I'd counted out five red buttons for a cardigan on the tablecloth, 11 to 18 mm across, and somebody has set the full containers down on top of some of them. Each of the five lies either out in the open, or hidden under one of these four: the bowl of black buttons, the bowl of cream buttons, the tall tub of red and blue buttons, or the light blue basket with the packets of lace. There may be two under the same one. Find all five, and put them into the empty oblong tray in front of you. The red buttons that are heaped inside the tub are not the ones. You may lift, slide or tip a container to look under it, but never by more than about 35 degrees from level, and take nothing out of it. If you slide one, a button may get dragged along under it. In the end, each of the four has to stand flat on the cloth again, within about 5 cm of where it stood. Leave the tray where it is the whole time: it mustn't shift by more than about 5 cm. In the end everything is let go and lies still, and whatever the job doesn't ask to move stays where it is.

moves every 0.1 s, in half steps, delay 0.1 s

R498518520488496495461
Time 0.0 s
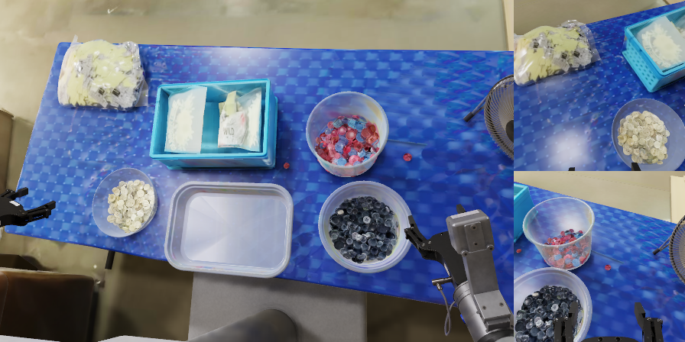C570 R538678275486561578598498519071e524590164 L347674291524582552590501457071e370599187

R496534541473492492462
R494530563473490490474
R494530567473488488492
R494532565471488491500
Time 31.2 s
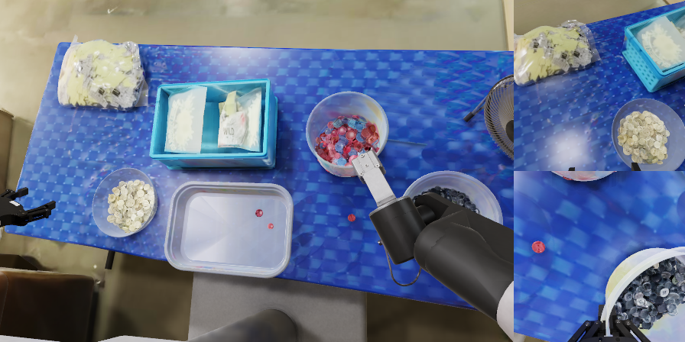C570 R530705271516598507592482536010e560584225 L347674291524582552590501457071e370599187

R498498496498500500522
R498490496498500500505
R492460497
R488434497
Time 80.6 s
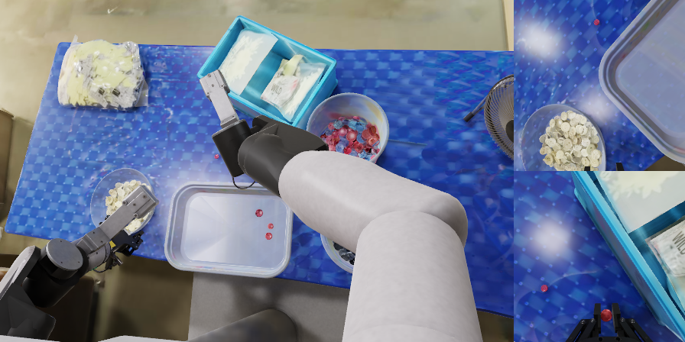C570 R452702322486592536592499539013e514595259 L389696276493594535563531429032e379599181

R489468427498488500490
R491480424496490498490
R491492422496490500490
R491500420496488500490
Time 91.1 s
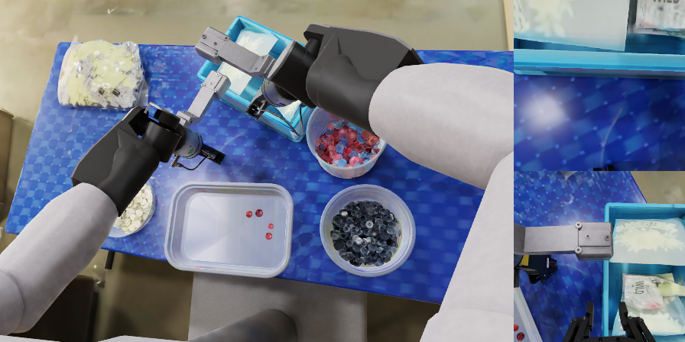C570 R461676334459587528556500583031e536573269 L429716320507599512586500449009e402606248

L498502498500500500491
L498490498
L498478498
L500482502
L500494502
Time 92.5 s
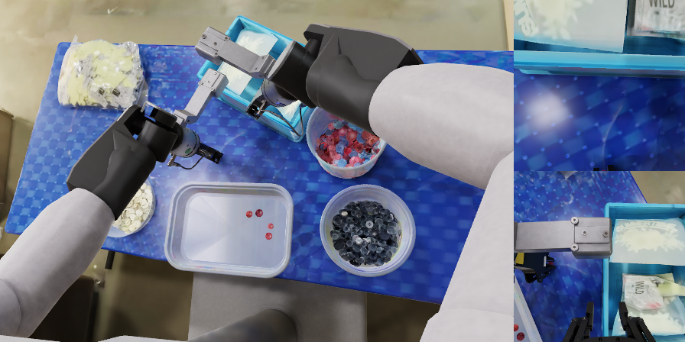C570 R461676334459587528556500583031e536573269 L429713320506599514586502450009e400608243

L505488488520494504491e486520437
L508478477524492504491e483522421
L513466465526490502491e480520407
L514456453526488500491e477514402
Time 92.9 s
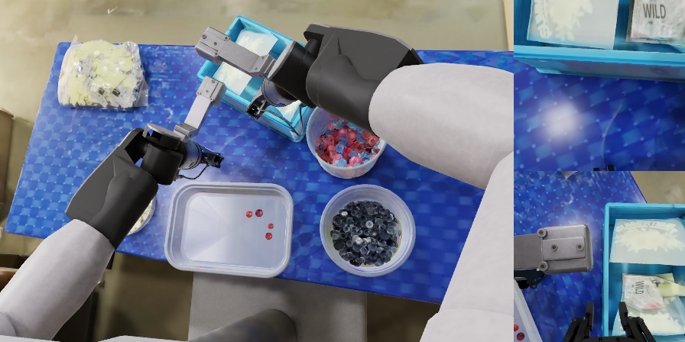C570 R461676334459587528556500583031e536573269 L429708317502595531589513457009e397611230

L515446442524486500491e477506400
L512440437520484498491e479500403
L512438435516484497491e482494413
L507444441510486495491e483490425
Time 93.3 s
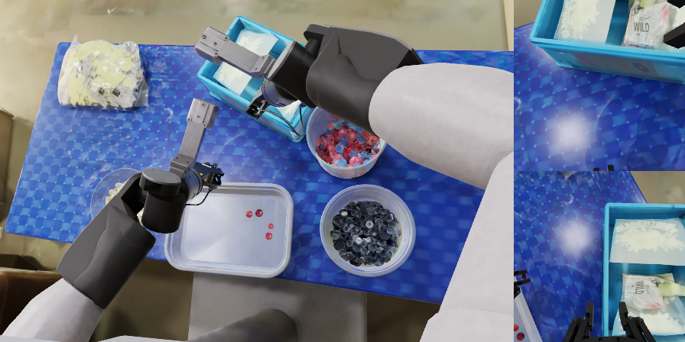C570 R461676334459587528556500583031e536573269 L431697308498590544593518468009e394612214

L506456451506488495491e489490443
L501472470504492498491e493492464
L503488486e497496484
L500496498
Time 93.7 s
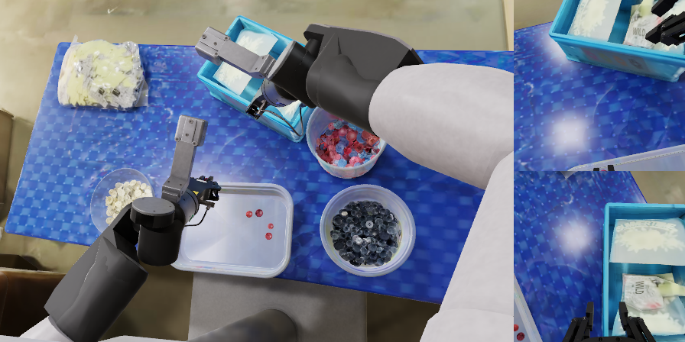C570 R461676334459587528556500583031e536573269 L432690299497588548595517475009e392610204

hold
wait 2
L504530480495500494491e498498496
L512598429483502485491e495498488
L509648379470502479491e493496485
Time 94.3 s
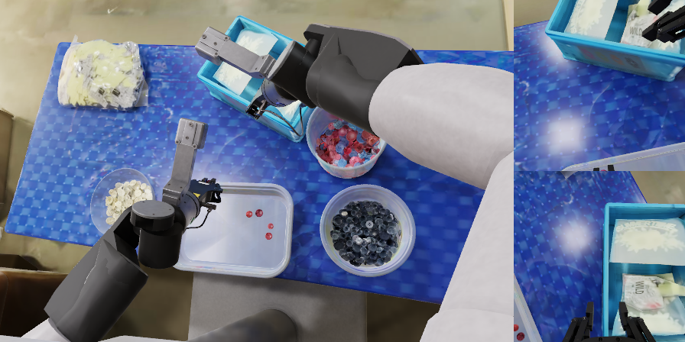C570 R461676334459587528556500583031e536573269 L435698294503590544596510474009e391610203

L500624388473500484491e493496487
L491556445486498495491e497498494
L497512488
hold
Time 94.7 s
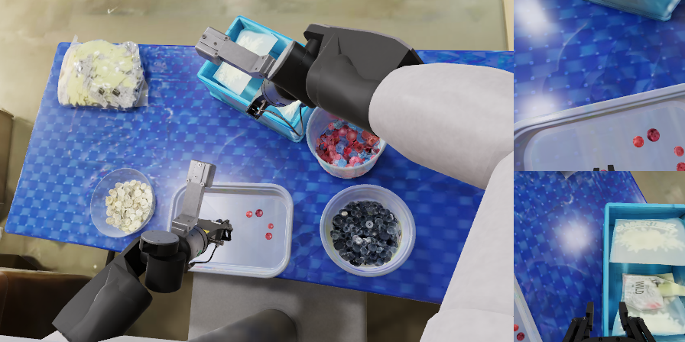C570 R461676334459587528556500583031e536573269 L434713280509594533596500473009e390609201

hold
hold
L502502500500500500523
L502506500500500500523
L502504502500500500519
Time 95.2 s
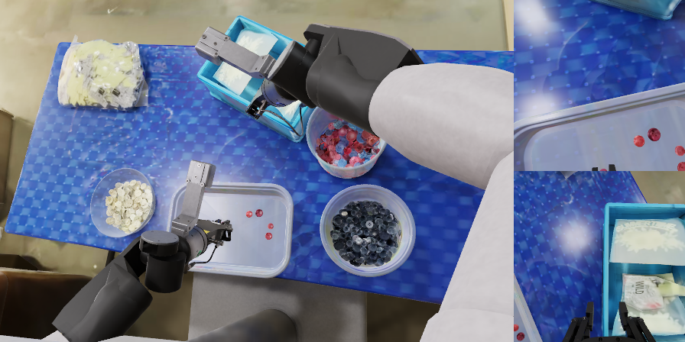C570 R461676334459587528556500583031e536573269 L434714280509594533596500473020e390609201

L502500504502500500505
hold
hold
hold
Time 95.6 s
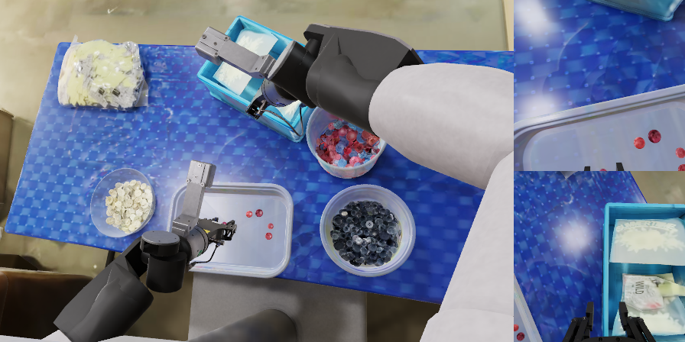C570 R461676334459587528556500583031e536573269 L434714280509594533597500474032e390609201

hold
L494492501504496498500e495496488
L474470504515486493500e488486455
L440442505527476490500e479470420
L412422502533472491500e473456402
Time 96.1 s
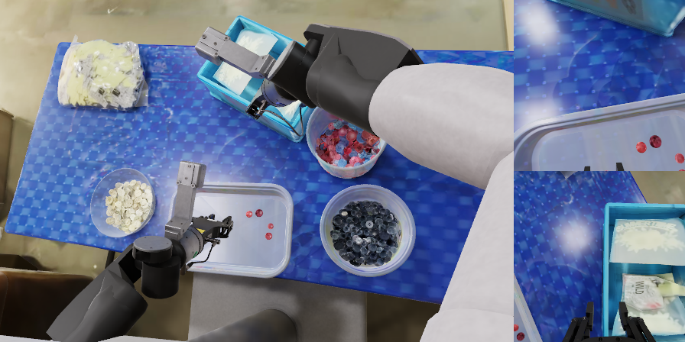C570 R461676334459587528556500583031e536573269 L430707283510589545598498482032e389607194

L406416500532474493500e474452410
L429438496522482498500e483464439
L465474495508492501500e492482473
L491494495
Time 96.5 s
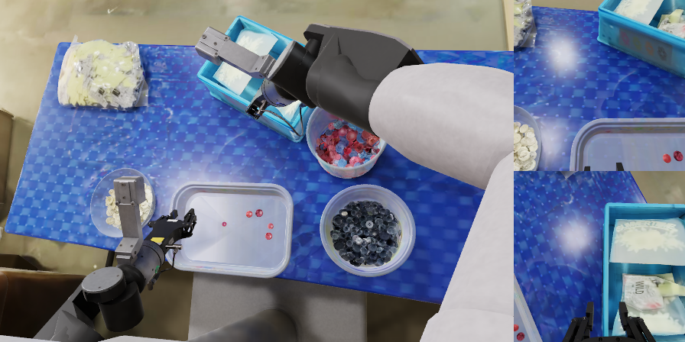C570 R461676334459587528556500583031e536573269 L417695283506580560600497495032e385600181

hold
hold
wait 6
L456486502504494502500e485490487
L364448504515478507500e456464462
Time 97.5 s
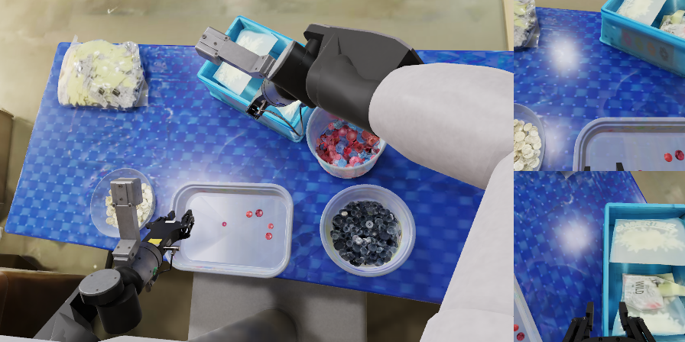C570 R461676334459587528556500583031e536573269 L415694283505580560600497496032e384599180

L298408508525470512500e437440443
L332412505521478512500e446444453
L424456499509492505500e474470478
L484490497
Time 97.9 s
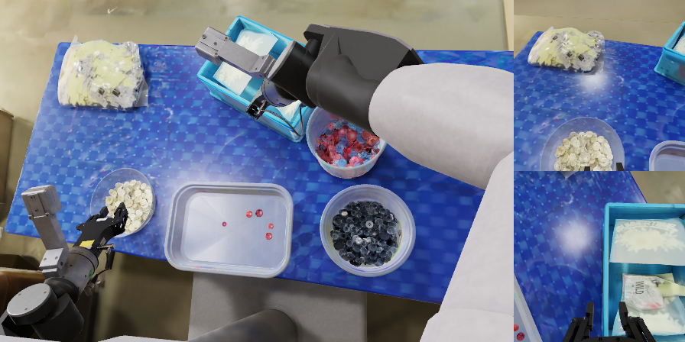C570 R461676334459587528556500583031e536573269 L384679285490571570599503512032e375591172

hold
hold
hold
R487526509
R474550518500504500500
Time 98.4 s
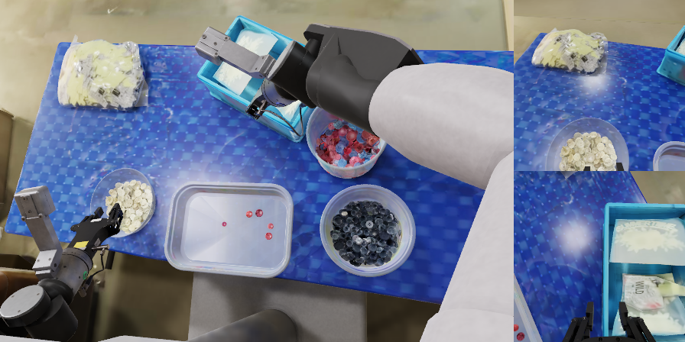C570 R461678335459587528556500583031e533574269 L384679284490571570599502511032e375590172

R467562515498506500500
R467564515
R469566517
R477552512
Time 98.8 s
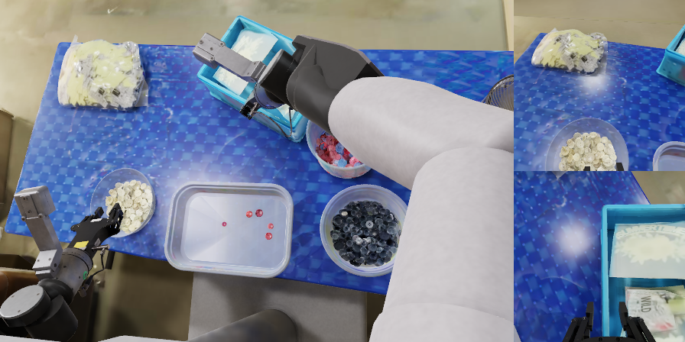C570 R455688339459586529558500581031e522580270 L384679284490571570599502511032e375590172

R482542506500500498495
R485538509500500500495
R488530505500500500488
R494520503500500498491
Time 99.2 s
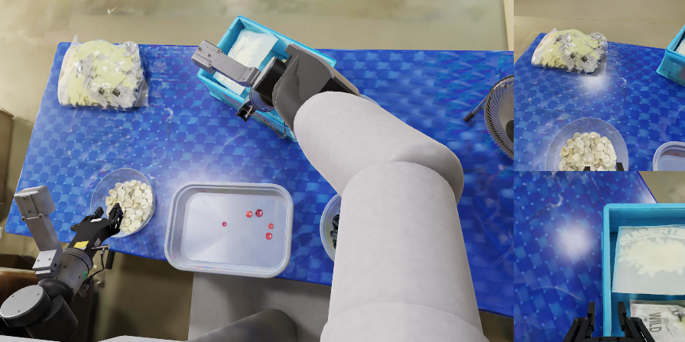C570 R451697342459586529558500581024e508585269 L384679284490571570599502511032e375590172

R498510500500500498476
R500504500500500500480
R502502498500500500491
R502502498500500500494
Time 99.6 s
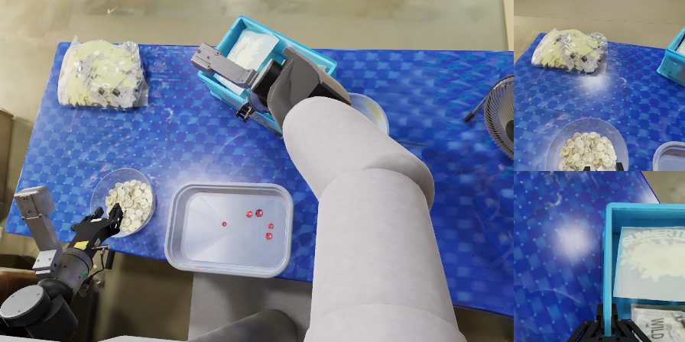C570 R451698342459587529558500581007e504587268 L384679284490571570599502511032e375590172

R502500498500500500494
R502500498500500500494
R500490498
R500480498
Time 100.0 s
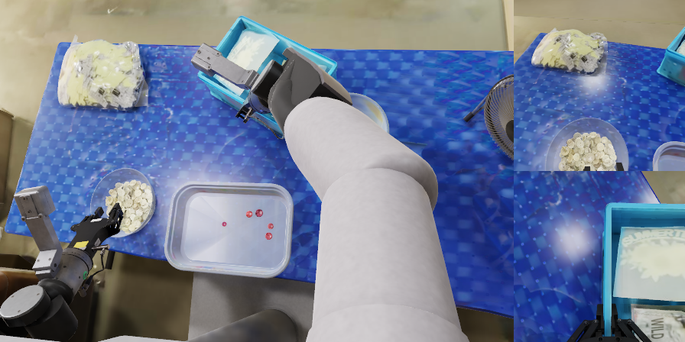C570 R451698341459587529558500581007e506586269 L384679284490571570599502511032e375590172

R489472487500490500494
R478466478502482502494
R466472461502474502494
R463482449502470500494
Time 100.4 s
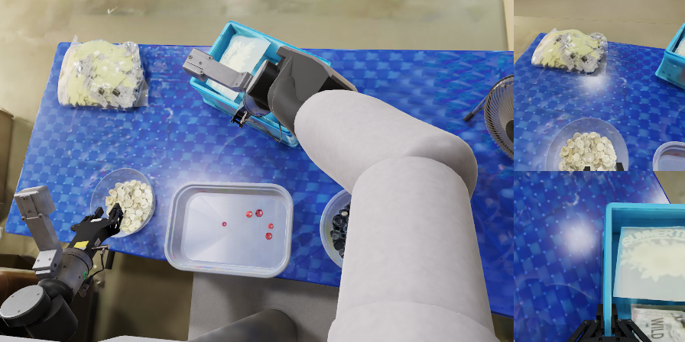C570 R447693335456587524548501588007e512583270 L384679284490571570599502511032e375590172

R468488461502476500494
R466490459502474502494
R464494453502470502494
R466496457500474502494
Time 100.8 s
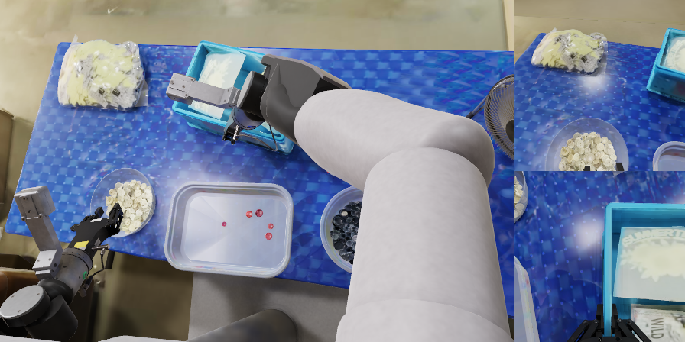C570 R441693324453587514530500595007e514582271 L384679284490571570599502511032e375590172

R464500457500474502494
R460504451502470502494
R467502463502478502494
R476508474502486500494
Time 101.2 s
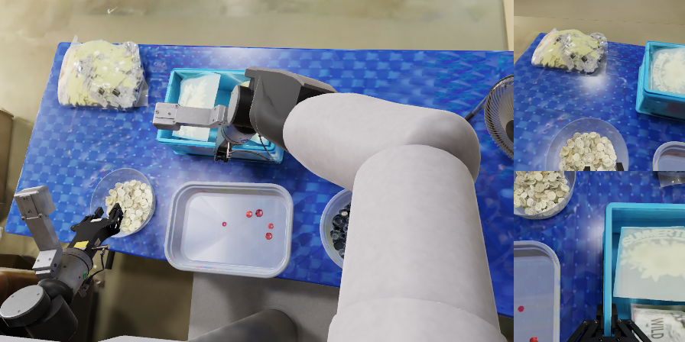C570 R434694315450587506512501599007e511582271 L384679284490571570599502511032e375590172

R480514478502486500494
R482514482500488502494
R487512491500494502494
R496510500502498500526
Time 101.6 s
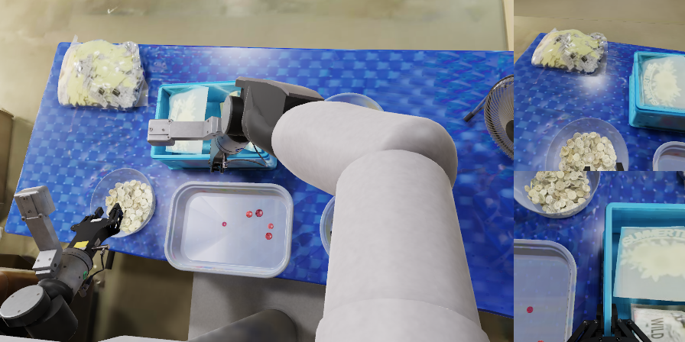C570 R432697311450587502505500600007e508583271 L384679284490571570599502511032e375590172

R494508501500500500526
R498500500500500500520e505510491
R504492500e518504496
R518464498
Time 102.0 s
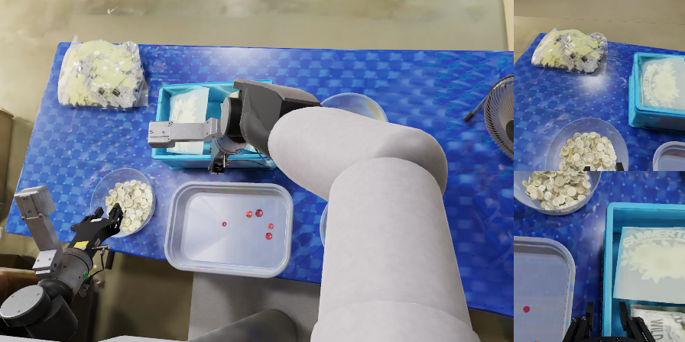C570 R432698311451587502504500600031e508584270 L384679284490571570599502511032e375590172

R532442499
R547416504
R554404501
R566404496
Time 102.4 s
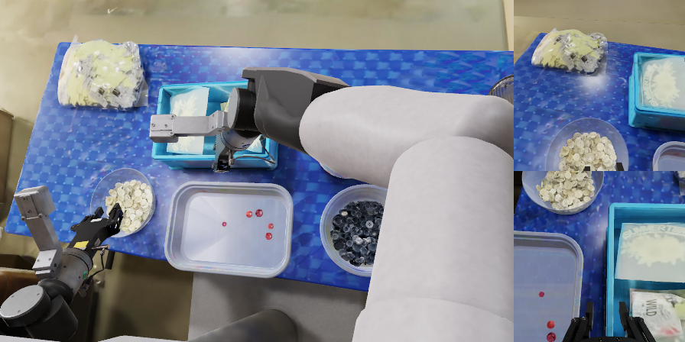C570 R439686310451587501505501600032e522577272 L384679284490571570599502511032e375590172

R572408492
R544444496
R514478503
R500496500
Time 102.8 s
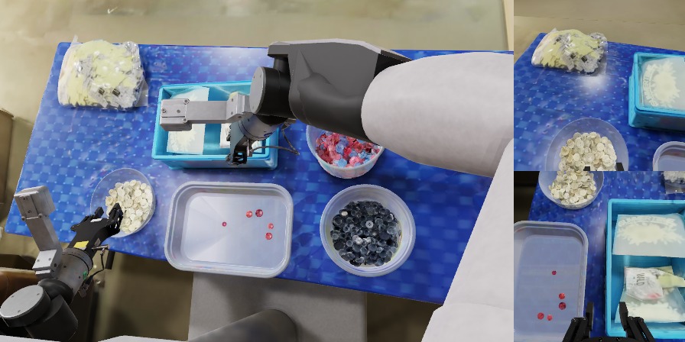C570 R449673308451587502505500600032e537567271 L384679284490571570599502511032e375590172

hold
hold
hold
hold
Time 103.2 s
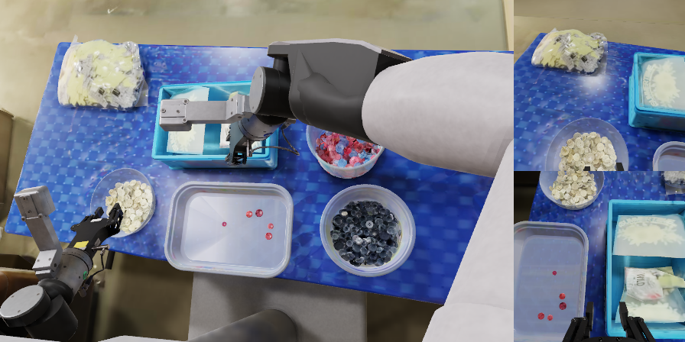C570 R449673308451587502505500600032e537567271 L384679284490571570599502511032e375590172

hold
hold
hold
hold
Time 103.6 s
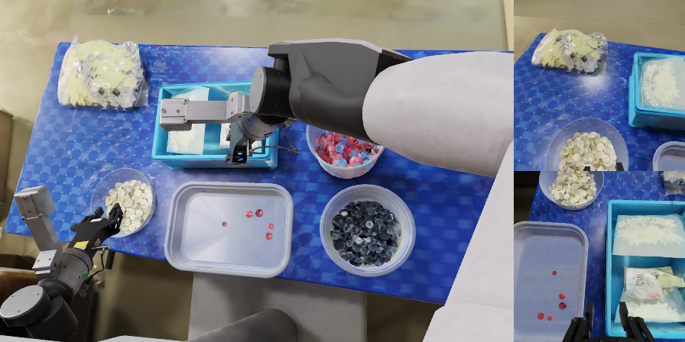C570 R449672308450587502505500600032e537567271 L384679284490571570599502511032e375590172

hold
hold
hold
hold
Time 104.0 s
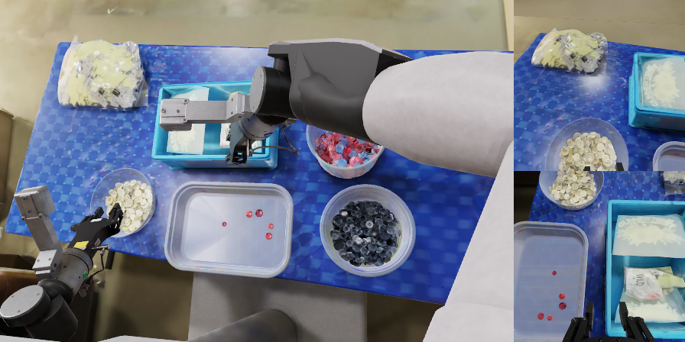C570 R449672308450587502505500600032e537567271 L384679284490571570599502511032e375590172

done
